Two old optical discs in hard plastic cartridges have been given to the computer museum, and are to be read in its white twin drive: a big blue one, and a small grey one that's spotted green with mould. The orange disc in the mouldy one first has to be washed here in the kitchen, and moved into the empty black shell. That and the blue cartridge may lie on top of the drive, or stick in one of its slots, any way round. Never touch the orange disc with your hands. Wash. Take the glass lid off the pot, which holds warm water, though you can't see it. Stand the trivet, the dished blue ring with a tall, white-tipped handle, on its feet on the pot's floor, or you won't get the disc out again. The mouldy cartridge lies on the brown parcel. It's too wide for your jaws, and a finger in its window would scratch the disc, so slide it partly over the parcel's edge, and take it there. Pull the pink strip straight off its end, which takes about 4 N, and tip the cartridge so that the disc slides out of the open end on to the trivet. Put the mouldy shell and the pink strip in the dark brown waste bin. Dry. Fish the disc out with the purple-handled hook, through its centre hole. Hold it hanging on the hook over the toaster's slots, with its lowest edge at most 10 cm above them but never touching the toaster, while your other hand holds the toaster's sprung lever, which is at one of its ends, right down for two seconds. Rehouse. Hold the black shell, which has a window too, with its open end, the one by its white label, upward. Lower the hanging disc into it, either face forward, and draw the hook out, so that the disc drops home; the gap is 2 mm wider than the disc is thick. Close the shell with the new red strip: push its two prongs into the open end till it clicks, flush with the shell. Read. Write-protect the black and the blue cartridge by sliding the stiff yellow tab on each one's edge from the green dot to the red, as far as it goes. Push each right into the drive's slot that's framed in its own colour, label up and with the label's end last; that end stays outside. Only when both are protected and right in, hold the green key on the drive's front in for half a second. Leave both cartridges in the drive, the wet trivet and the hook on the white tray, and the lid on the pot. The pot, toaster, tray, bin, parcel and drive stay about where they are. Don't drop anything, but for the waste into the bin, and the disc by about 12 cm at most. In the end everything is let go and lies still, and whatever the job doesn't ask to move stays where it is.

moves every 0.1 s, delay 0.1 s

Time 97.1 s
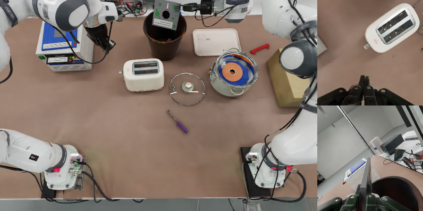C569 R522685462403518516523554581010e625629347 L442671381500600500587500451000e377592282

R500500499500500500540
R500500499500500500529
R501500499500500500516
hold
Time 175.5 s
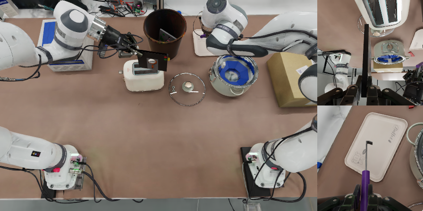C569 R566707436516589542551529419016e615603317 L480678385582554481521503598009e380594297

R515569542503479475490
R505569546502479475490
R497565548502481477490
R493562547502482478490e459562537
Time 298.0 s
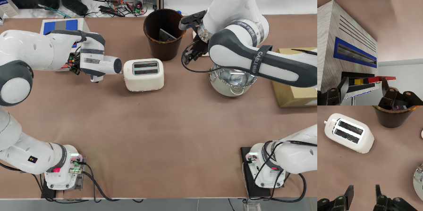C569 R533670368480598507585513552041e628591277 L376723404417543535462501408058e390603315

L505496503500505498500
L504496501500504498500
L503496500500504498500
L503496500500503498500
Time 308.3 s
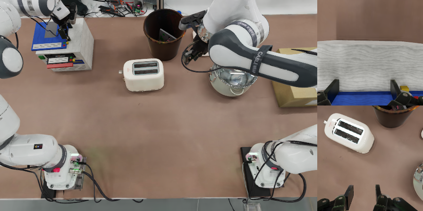C569 R533670368481598507585513552041e628591277 L370718445499600499508499400085e369613332

L488499497
L492499498
L493499498
L493499498
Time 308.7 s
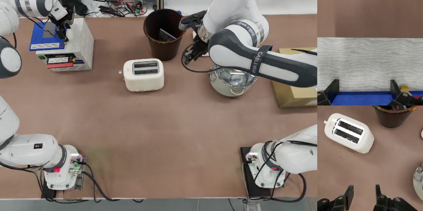C569 R533670368481598507585513552041e628591277 L368718445499600499507499400085e368613332

L494499498
L495499498
L497499499
hold
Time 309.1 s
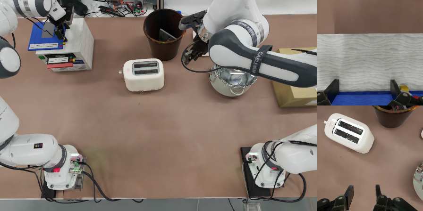C569 R533670368481598507585513552041e628591277 L366718444499600499506499400085e368612332

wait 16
L502491501
L505480501
L505466500500499499500
L505454498499497498500
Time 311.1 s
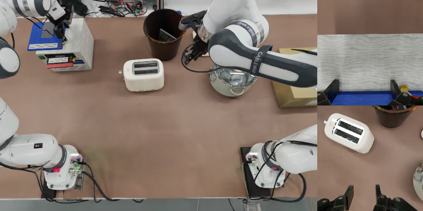C569 R533670368481598507585513552041e628591277 L366716445500600500505500400085e368612330

L493454491498491493500
L481459486497486488500
L464469480495478482460
L451476476494473478460
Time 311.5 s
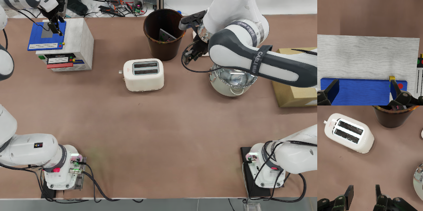C569 R533670368481598507585513552041e628591277 L365703442506600500513499401085e366608326

L445484474494470476460
L446488474494469475466
L451493475494469474481
L456496476493468474491
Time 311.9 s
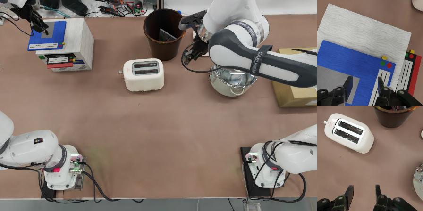C569 R533670368481598507585513552041e628591277 L348698435530595501540489409040e358606322

L459499478492468474500
L461501480492468474500
L463504483492468473500
L463508485492469472500
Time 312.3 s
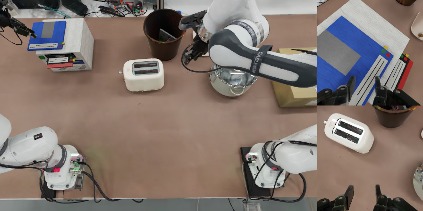C569 R533670368481598507585513552041e628591277 L333697428552585510562470427035e350607319

L464511487491470471500
L464513489491470470500
L466514491491471469500
L468514492491472469500
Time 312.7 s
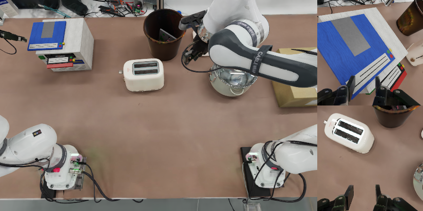C569 R533670368481598507585513552041e628591277 L321700422568569524570447452035e342609318

L471515492491474468500
L473515492491475467500
L477516493491476465500
L480516493492477464500
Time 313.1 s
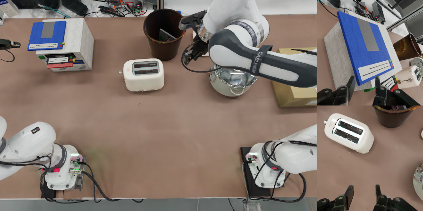C569 R533670368481598507585513552041e628591277 L312705419578549540560424476035e333614318

L487517493492480463500
L494517493492482462500
L502515495493486463500
L508513498494488465500
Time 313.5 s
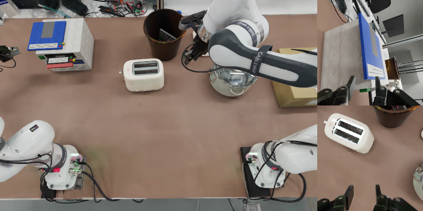C569 R533670368481598507585513552041e628591277 L308710415580524554533406493035e324621318

L514509504496491471500
L518506509497494476500
L517501512498496484500
L515497513499498489500
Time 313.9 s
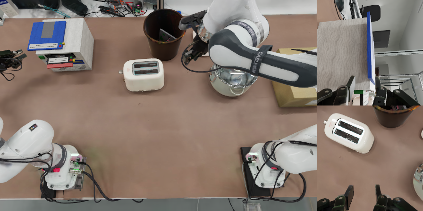C569 R533670368481598507585513552041e628591277 L312715415579505561507400499035e319626319

L508494510499499493500
L502495507499499496500
L498496504499499497500
L497497504500499497500
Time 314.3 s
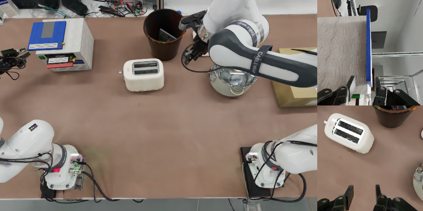C569 R533670368481598507585513552041e628591277 L316715417579502561502400500035e319627320

L497497504500499497500
L497497504500499497500
L498498503
L499499502
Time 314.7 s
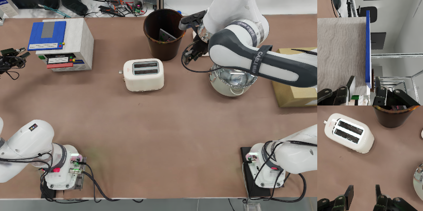C569 R533670368481598507585513552041e628591277 L316714418578501562501400500035e319627320

hold
hold
hold
hold
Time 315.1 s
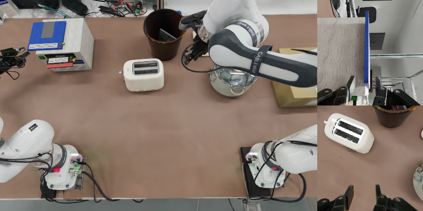C569 R533670368481598507585513552041e628591277 L316714418578500562500400500035e319627320

hold
L498500501
L498500501
hold
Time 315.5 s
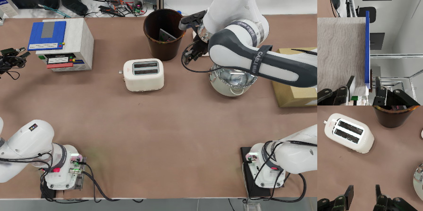C569 R533670368481598507585513552041e628591277 L316714418578499562499400500035e319628320

hold
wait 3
L506499504
L512499509
L518499513499500501500
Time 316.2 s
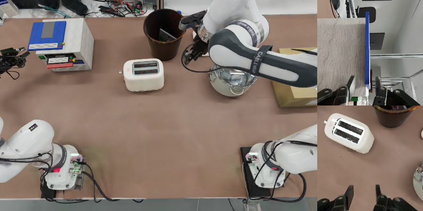C569 R533670368481598507585513552041e628591277 L315714418579499562499400500035e319628321

L522499517
L521500516
L519501514
L512502509
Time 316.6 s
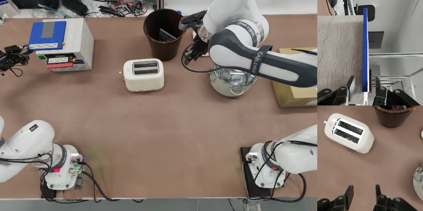C569 R533670368481598507585513552041e628591277 L320713422580498561499400499035e321628322

L507502504498498501500
L504501502498498501500
L503501501498498501500
L503501501498498501500
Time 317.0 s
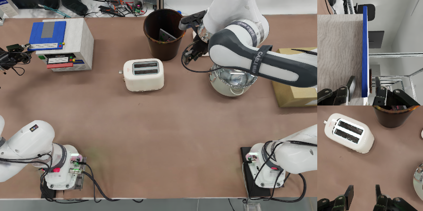C569 R533670368481598507585513552041e628591277 L322713424580498560499400499035e321628323

L503501501498498501500
L503501500499498501465
L504499499499498501465
L503498498499499501466
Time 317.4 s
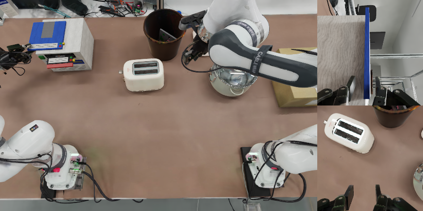C569 R533670368481598507585513552041e628591277 L322714425579500561499400500027e322628323

L502497498500499501481
L502500497500500501491
L502500497500501500491
L502500498501501500491
